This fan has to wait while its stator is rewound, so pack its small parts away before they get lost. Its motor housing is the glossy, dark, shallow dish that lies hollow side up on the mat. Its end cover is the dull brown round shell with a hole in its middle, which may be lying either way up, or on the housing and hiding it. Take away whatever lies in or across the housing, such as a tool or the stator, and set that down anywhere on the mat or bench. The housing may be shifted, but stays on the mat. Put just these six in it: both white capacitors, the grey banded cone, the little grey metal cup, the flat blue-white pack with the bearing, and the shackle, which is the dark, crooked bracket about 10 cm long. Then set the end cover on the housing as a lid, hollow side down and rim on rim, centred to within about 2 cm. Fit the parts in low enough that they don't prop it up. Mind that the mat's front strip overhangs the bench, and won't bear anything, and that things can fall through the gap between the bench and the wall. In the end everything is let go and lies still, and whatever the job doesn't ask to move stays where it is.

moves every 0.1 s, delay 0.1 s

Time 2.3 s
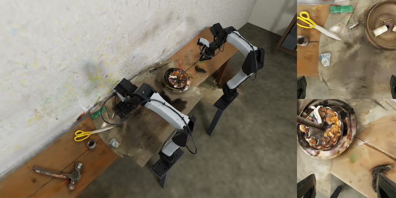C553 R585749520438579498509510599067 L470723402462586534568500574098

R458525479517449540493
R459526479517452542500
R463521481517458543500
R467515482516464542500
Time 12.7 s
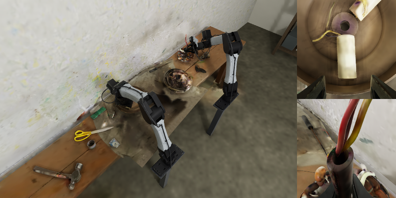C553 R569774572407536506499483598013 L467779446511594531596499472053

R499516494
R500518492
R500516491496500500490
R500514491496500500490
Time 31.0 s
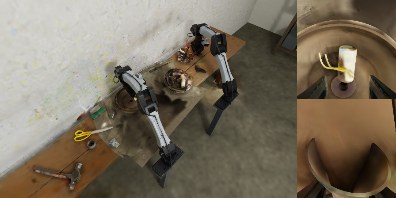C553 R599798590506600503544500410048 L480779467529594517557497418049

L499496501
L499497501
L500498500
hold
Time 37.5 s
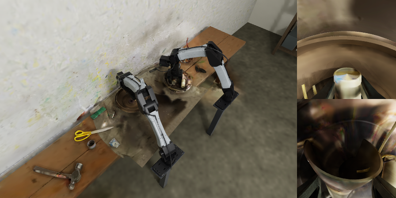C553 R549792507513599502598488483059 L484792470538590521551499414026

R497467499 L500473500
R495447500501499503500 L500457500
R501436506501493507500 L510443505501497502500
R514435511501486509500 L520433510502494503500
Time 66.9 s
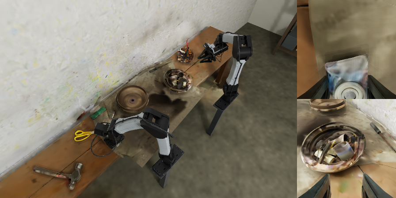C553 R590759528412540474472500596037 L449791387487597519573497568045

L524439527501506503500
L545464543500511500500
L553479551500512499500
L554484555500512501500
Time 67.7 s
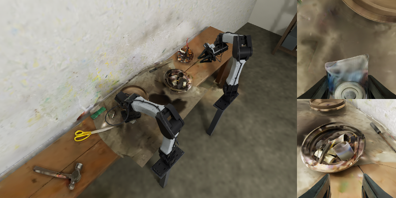C553 R590759528412540474472500596037 L479776421494598521594498535045

L543486559504505503500
L540485565506504503500
L538484568507503504500
L539483570509502504500
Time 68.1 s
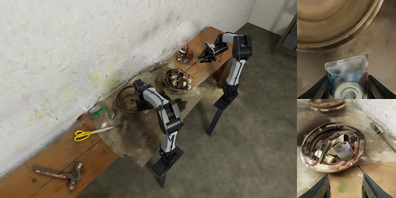C553 R590759528412540474472500596037 L496777437497598521598498522045

L539483570509501503500
L540483571510499502500
L540483572510498502500
L541483572511498502500
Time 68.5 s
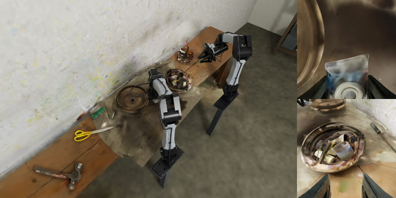C553 R590759528412540474472500596037 L513777458499597524599498512045

L542483572511497501500
L542483571511497501500
L542483570510497500500
L540485565508497500500
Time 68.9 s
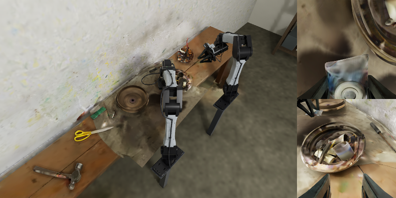C553 R590759528412540474472500596037 L530777481500595531600498507045

L538487560507497500500
L525497541502496501500
L513506525497495502500
L499515507493495502500
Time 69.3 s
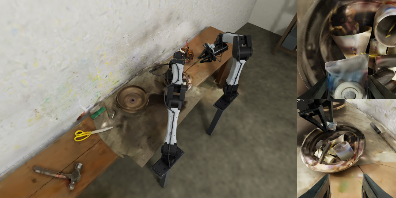C553 R590759528412540474472500596037 L547779501502594535600497503045

L491520499492495503500
L488516494494495502500
L489508499499495502500
L489505501500495502500
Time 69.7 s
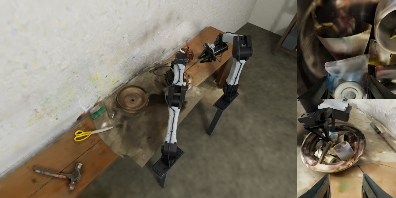C553 R590759528412540474472500596037 L548786501500596529600499503045

L489504501500495502500
L489503500499495502514
L489503500499495502512
L489502500500495502507
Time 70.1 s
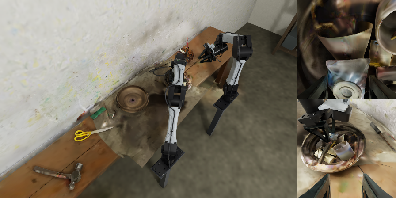C553 R590759528412540474472500596037 L548787501500596529600499504053

L490499501500496501500
L491496501501497500500
L493494501
L495494502
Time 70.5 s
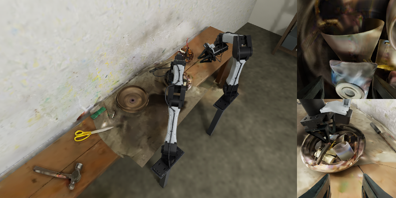C553 R590759528412540474472500596037 L546789501498596527600500507057

L497494502
L498494502
L498494502
L498494502
L498494502
L499494502
L499494501
L499495501
L499495501
L499495501
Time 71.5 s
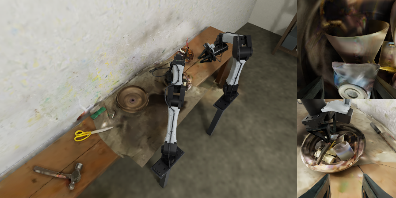C553 R590759528412540474472500596037 L545788501498596528600500507057

L499496500
L500496500
L501497500
hold
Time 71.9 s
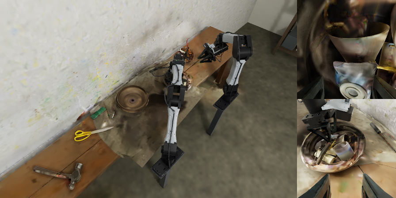C553 R590759528412540474472500596037 L545787501498596529600499508057

L502500499
L502500499
L502500499
L502500499
hold
L502500499
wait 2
L502494499501500500500
L501487500502500500500
L501467500506500500500
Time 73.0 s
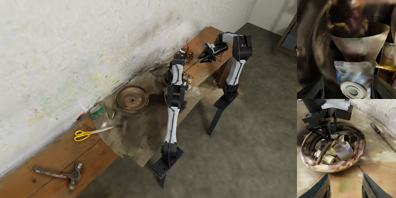C553 R590759528412540474472500596037 L544787501498596529600500508057

L501450501509500499500
L494443492511502505500
L487445483510503511500
L474465467506506523500
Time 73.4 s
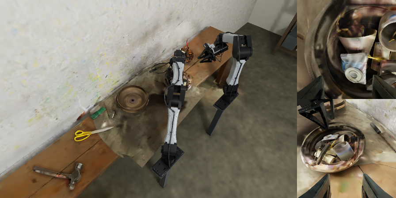C553 R590759528412540474472500596037 L542773499495593536600502508057

L466483461503508533500
L456499453500510542500
L450501453500511547500
L444497452502512551500
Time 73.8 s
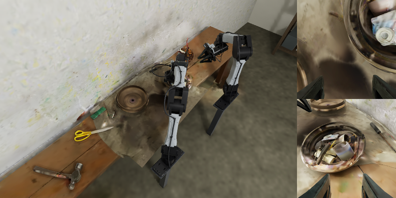C553 R590759528412540474472500596037 L532767480470588536595532500057

L442489453503513553500
L444485456504512553500
L446482460505512552500
L455485470505510546500
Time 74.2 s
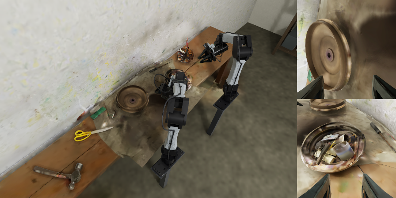C553 R590759528412540474472500596037 L514769457437566539567573485057

L462487476505508540500
L472496491506505530500
L478508497506503523500
L488521506507502514500
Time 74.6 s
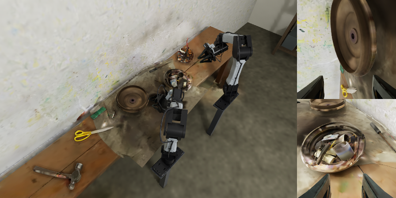C553 R590759528412540474472500596037 L503772444421538547531592478057

L494533511507501508500
L497531513506500504500
L498523512507499502500
L498508510508499500500
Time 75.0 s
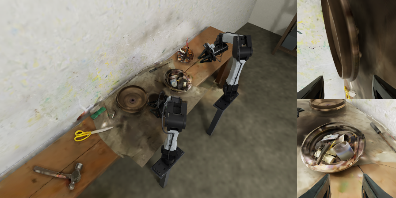C553 R590759528412540474472500596037 L502783445419533548524594477057

L498502507507499500500
L498502504504499500500
L497505502
L497506502
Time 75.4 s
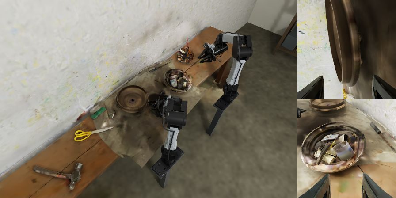C553 R590759528412540474472500596037 L502782446419530550525595482057

L497507501
L498506501
L499504500
hold
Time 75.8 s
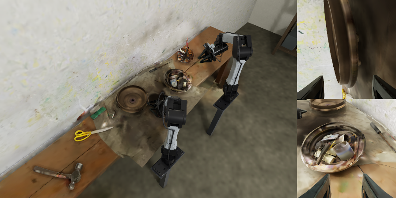C553 R590759528412540474472500596037 L501784447419530550525595483057

hold
hold
hold
L497502502
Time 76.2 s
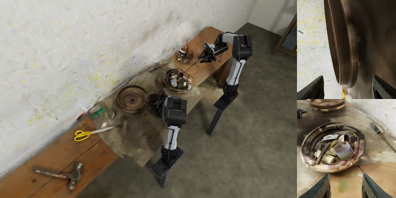C553 R590759528412540474472500596037 L501784447419530550525595483057

L494503505501500499500
L489505509
L487505513502501498500
L487505517502503498500
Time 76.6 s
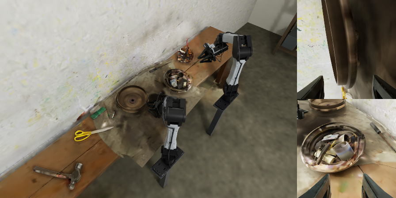C553 R590759528412540474472500596037 L498785446417530547524595483057

L488503521503504498500
L491500523504505498500
L494497523505505498500
L499495520505505498473
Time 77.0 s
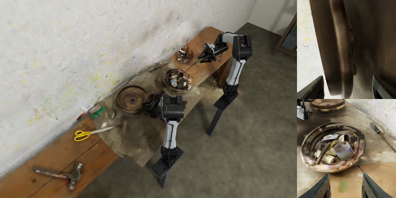C553 R590759528412540474472500596037 L492789448416531546525595482057

L502495517504505498473
L504495514503504499486
L504497512502504499500
L504497511502504498500
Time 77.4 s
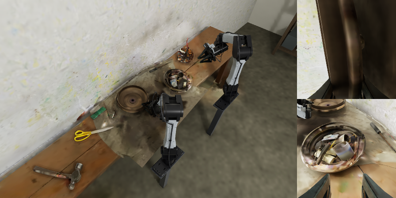C553 R590759528412540474472500596037 L491788450417530547525595483030

L504498510502503498500
L503498509502503498470
L502499506501502499470
L502500504501501499473
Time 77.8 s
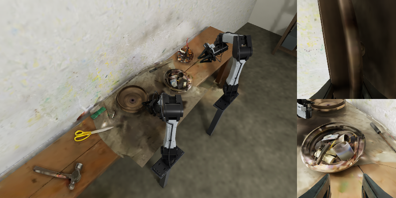C553 R590759528412540474472500596037 L492788452418530549525595484028

L502499503501501499473
L502499503501501499473
L502495502
L501491502
L501482502
L502473501
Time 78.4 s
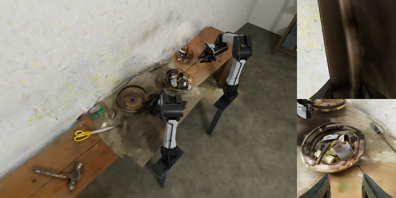C553 R590759528412540474472500596037 L492787452418531549525595483028

L502460501
L500449501504499501490
L498444501507497502490
L496442502510495503490
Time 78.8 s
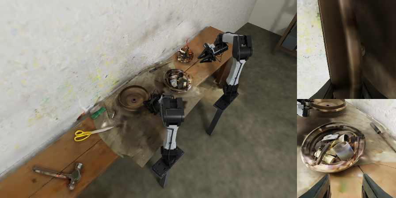C553 R590759528412540474472500596037 L493784452423538550528592473028

L494449503512494504490
L493457503513493505490
L493462502513493505490
L493462503514493505490
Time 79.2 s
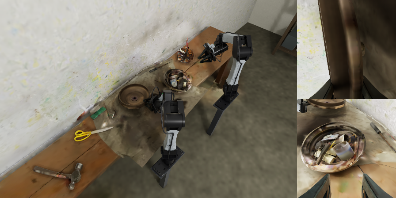C553 R590759528412540474472500596037 L494780452424540550529591470028

L493460504515493505490
L493459505516493505490
L493460505516493505490
L492465503514493505490
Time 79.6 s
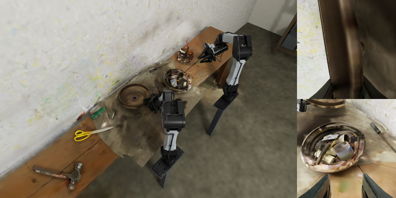C553 R590759528412540474472500596037 L494777452423539551528592473028

L492475500511493505490
L494486498507494504490
L496494498503496502490
L498498499
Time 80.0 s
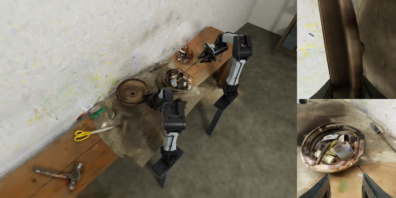C553 R590759528412540474472500596037 L492771453419531550526595483028

hold
L501502501
L501502501
L501502501
L501503501
L501503501
L501503500
L501503500
L501503500
L502501501501501497490
L503499502502502495490
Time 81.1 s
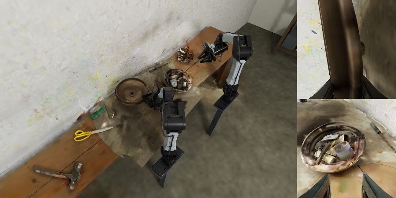C553 R590759528412540474472500596037 L492770453418530549526595485028

L506491505506503488490
L509482508510505481490
L514468513516506469490
L516460515519506461490
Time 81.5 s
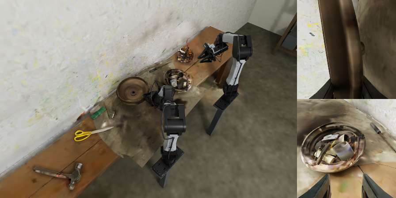C553 R590759528412540474472500596037 L494765455425537555539592492028

L519457516517504452490
L523459515513504447490
L527462515505503444490
L531465512500503442490
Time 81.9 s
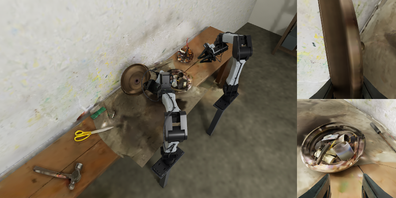C553 R590759528412540474472500596037 L496746462442549565571570510028

L534470512495501442490
L537479512491500442490
L543488509489499442490
L548490505488498441490
